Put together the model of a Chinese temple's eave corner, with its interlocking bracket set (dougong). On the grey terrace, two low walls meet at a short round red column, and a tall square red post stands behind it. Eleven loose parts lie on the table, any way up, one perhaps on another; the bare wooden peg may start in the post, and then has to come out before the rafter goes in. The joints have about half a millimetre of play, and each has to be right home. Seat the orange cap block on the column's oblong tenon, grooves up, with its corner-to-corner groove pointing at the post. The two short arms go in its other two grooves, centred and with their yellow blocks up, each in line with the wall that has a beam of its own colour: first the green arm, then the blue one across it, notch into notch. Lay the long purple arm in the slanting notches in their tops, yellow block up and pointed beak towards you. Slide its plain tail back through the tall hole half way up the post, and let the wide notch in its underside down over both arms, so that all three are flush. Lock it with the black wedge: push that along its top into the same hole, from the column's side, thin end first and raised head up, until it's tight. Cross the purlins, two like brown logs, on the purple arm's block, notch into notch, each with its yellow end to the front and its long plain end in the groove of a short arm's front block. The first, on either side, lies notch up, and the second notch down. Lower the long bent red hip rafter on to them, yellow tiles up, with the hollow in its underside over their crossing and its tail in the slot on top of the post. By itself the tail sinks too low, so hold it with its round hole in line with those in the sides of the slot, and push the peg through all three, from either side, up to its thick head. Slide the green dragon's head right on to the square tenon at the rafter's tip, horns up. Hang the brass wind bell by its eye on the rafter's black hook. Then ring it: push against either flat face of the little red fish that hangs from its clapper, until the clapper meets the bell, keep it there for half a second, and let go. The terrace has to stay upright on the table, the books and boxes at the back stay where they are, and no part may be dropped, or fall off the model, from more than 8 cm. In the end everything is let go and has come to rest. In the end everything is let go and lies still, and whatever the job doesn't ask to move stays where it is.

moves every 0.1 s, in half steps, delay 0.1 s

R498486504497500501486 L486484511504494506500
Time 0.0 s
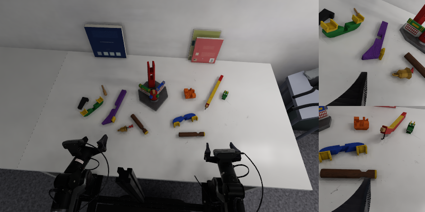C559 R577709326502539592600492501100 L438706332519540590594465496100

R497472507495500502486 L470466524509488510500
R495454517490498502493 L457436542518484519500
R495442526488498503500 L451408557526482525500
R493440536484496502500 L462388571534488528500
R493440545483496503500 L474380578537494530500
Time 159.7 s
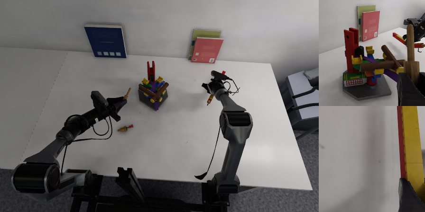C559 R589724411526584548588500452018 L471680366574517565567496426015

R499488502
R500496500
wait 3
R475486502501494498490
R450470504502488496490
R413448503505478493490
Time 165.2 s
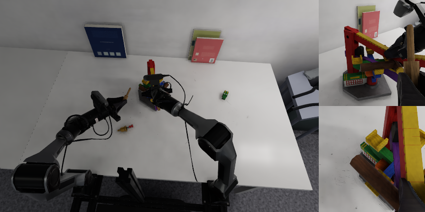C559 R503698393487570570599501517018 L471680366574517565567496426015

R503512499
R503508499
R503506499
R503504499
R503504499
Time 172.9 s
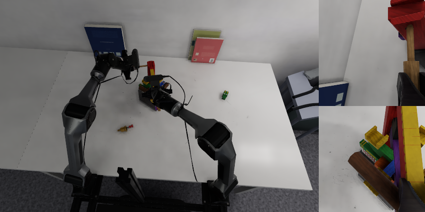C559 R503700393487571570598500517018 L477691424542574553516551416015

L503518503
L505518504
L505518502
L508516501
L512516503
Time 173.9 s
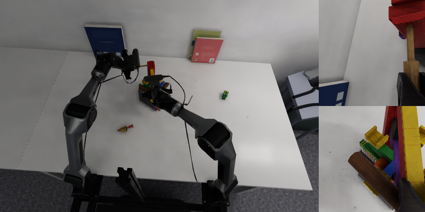C559 R503700393487571570598500517018 L477691424540575553515551415015

L536516503497504497490
L500500500500500500490
hold
L504502500
L504504502
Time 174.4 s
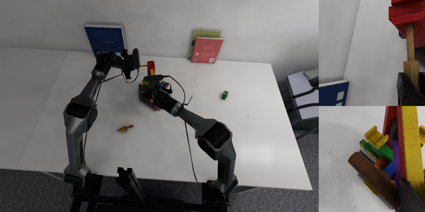C559 R503700393487571570598500517018 L477690424540575552515551415015

L504504502
L504504502
L499504502
L493504501
L493510501
L492516503497500497490
L492518503
L492518503
L494520504
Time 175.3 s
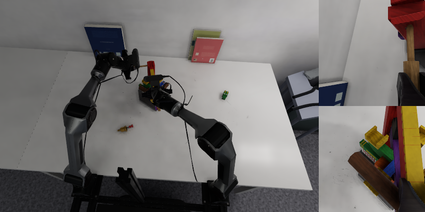C559 R503700393487571570598500517018 L477691424541575552516550415015

L493516506
L496512505
L496512505
L496512505
L496512505
L496512505
L496512505
L496512505
L497510503
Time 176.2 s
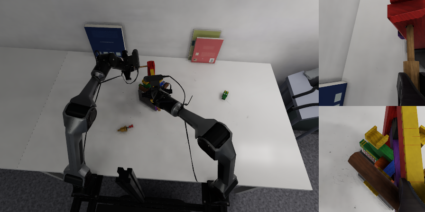C559 R503700393487571570598500517018 L477692425541575552516550415015

L497506501
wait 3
L500496500
L500496500
L502496501
L504496500
L506496501
L506494501
L508494501
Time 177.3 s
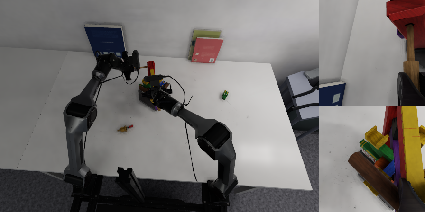C559 R503700393487571570598500517018 L478693425541575552516550415015

L511494500
L515494500
L517494501
L522496501
L525494502
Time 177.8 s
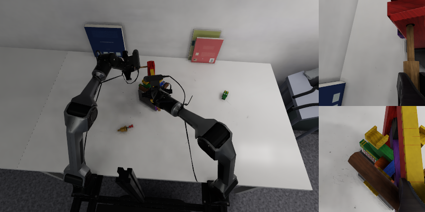C559 R503700393487571570598500517018 L478693425540576551516549414015

L528496501503502497490
L531496503
L500500500500500500490
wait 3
L503498499503500499490
L501494498503500497490
L501494498
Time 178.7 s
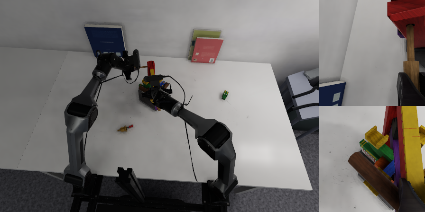C559 R503700393487571570598500517018 L478693425540576551516550415015

L501494498
L503494499
L503492497
L505492498
L505494498
L507494499
L509494500
L507494499
L507494499
L507494499
L507494499
L507494499
L507494499
L507494499
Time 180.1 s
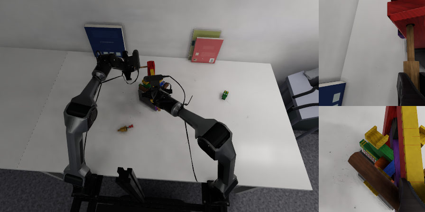C559 R503700393487571570598500517018 L478693425541575552516550415015

L507494499
L507494499
L504496500
hold
hold
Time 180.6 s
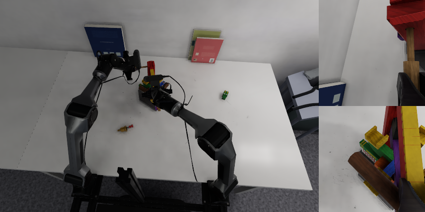C559 R503700393487571570598500517018 L479693425541575552516550415015

L502498501
L504500502502502501490
L509498500
L514498498501504498490
L516498498
L515498500
L519498497
L519498497
L521498496
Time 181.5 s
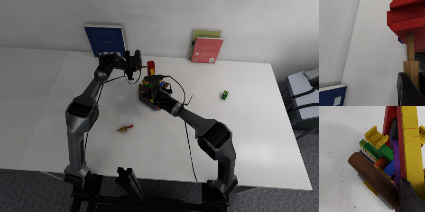C559 R503700393487571570599500517018 L480693425541575552515551415015

L524496495
L528496495
L530498496
L534498498
L537498496
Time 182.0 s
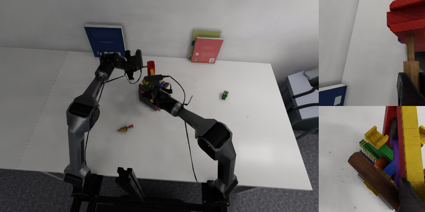C559 R503700393487571570599501517018 L481693425540576552515550415015

L500500500500500500490
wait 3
R501500498 L499502502
R499500497 L495504502500500496490
L500502500
L507502499500502496490
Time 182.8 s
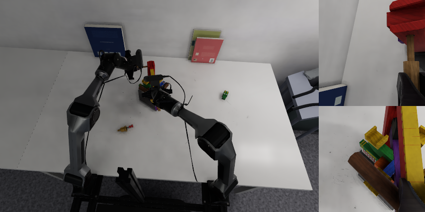C559 R503700393487571570599501517018 L481693425540576552515550415015

L508500497
L514500498
L519500497
L521500498
L525500498500502496490
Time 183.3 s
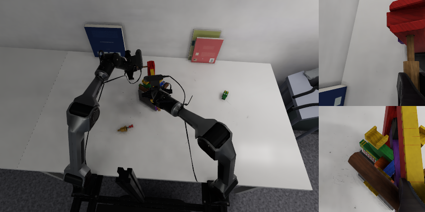C559 R503700393487571570599501517018 L481693425541575552515550415015

L531498499
L534498498
L538498497
L530500496
L524498495
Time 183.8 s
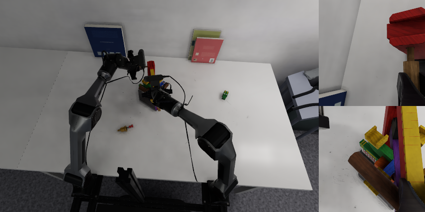C559 R503699393487571570599501517018 L485693426542574552516551415015

L523498497
L524498495
L520498494
L500500500500500500490
L500500500
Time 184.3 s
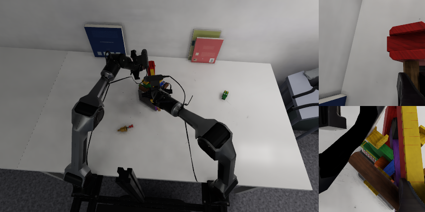C559 R503699393487571570599501517018 L488693426542574552516551415015

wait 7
R500500500500500500514 L500500500500500500521
R500500500500500500506 L500500500500500500521
L500500500500500500516
L492502503
L488504503
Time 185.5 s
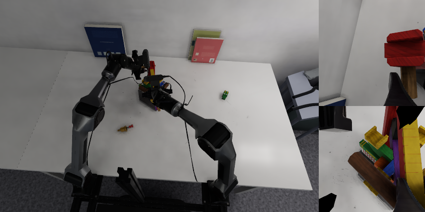C559 R504699393488570570598500517024 L490693426544573552515551415035

L488502503
L489502504
R503484484 L484488491
R505470469 L476472481
R518458464496502509500 L460454467500490500500
R529454465492504518500 L449442458501482498500
R548464491492506534500 L443444455503464493500
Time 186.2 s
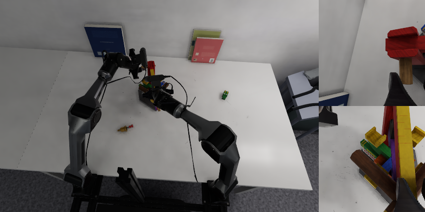C559 R505693389485570569598504517024 L485685421542573554518552416035

R563472515492510547500 L439448460509452489500
R581498549500510550529 L442452459514446482500
R590522568506510546529 L449454453517450477500
R604544577514512532516 L460456443521458472500
R614556579519516521500 L463458435523464468500
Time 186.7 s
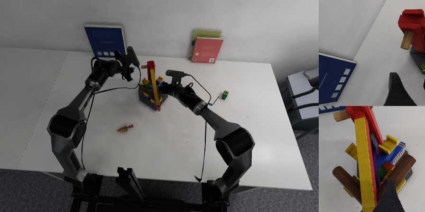C559 R523694397471565571594533509051 L473674411528563572550555433035

R626564571521522507500 L471462426524472465500
R636572564519526497500 L478464420523478462500
R644570551517530490500 L489472410522488460500
R649568540515532485500 L496478404521496457500
R655564525513536481500 L506490393518504455500
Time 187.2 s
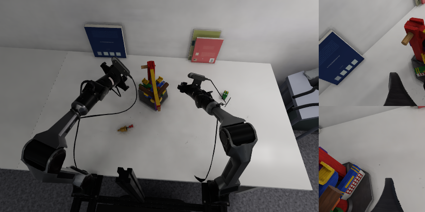C559 R551708408484556582595531497051 L467666393529543585573548451035

R661564512512538479500 L513498386514510454500
R661560497507538475500 L520512375509518454500
R661558486506538472500 L524524371504522451500
R648552476501536472500 L528538363498528451500
R638546469499534473500 L529548360492534453500
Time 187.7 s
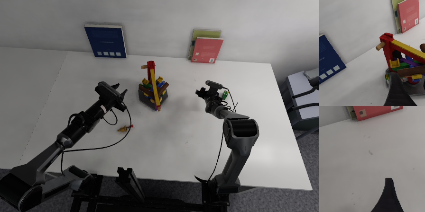C559 R582720408514552584595516474051 L470668368547525585581526448035

R613538467497530477500 L530554367489538460500
R597532469496526479500 L533556377484538467500
R573526473496520485500 L526552398484530473500
R556520477497516488500 L521546413485526480500
R535514485497510492500 L516538435487520485500
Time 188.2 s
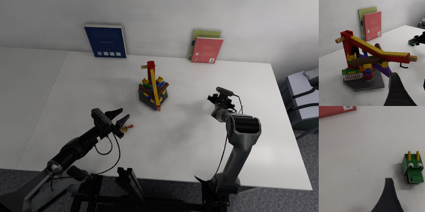C559 R600726402533550580592503460051 L474677344568517572572504431035

R521510492498506495500 L514532449490516489500
R513508495 L509522469493510495500
R509508495 L507516484495506498500
R509508495 L505510493
R509508495 L504508495
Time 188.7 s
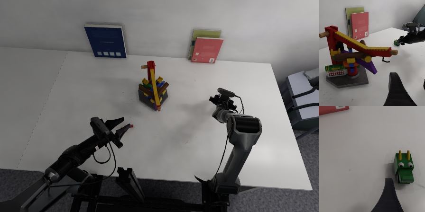C559 R601726401535550579591501459051 L475680338573515567568499427035

R508508497 L504508495
R505504498 L504508495
L504508495
L502506496
L501506498
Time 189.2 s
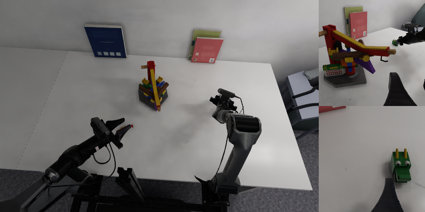C559 R602727401536550578591500458051 L476680338574515566567498426035

hold
hold
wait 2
R509512519
R518522539
R526528555503500499500
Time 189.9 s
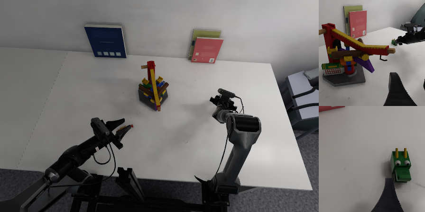C559 R604729403537551578590500457051 L476680338574515566567497426035

R525528561
R520524555
R514520548
R509516539
R506512531
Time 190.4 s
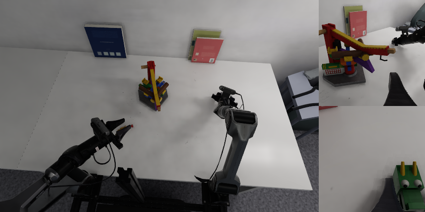C559 R609735412538549578590499456051 L476680338574515566567497426035

R500506520499498502495
R497502512499498502495
R496498509
R495498507
R496498505
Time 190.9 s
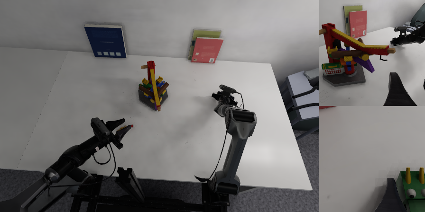C559 R610736414538550578590500457047 L476681338574515566567497426035

R496498505
R496498505500498500488
R498498504500498500488
R499500502500498500494
R499500502
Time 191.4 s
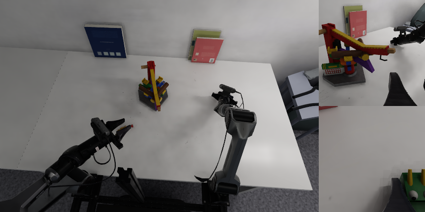C559 R609736415537550578590500457036 L476681338574515566567497426035

hold
hold
R500500500500500500464
R500500500500500500464
R500500500500500500476
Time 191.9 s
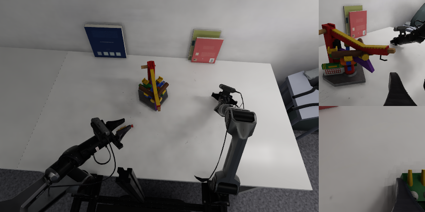C559 R609736415537550578591500458025 L476681338574515566567497426035

R500500500502500501476
R500500500500500500476
R500492500
R501484498
R501466498
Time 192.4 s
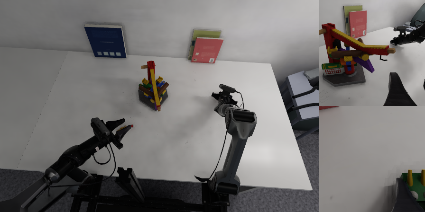C559 R609736415536550579591500458025 L476681338574515566567497426035

R501450498
R503434499
R503428499
R502438501
R502448501
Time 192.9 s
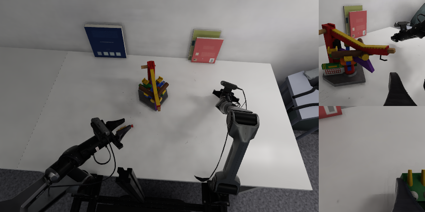C559 R609727415536551578591500458025 L476681338574515566567497426035

R502464501
R500476500
R500482500
R502484501
R502484501
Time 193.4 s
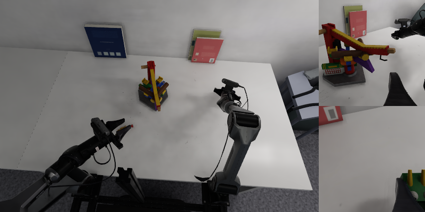C559 R609724415536551578591499458025 L476681338574515566567497426035

R500484500
R502486501
R500492500
hold
hold
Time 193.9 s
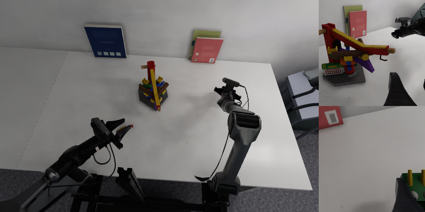C559 R609722415537550578591500458025 L476681338574515566567497426035

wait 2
R472490509503494503490
R445480520505486509490
R406466529507478514490
R372454537508468517490
R349446534507464518490
R339442527507462518490
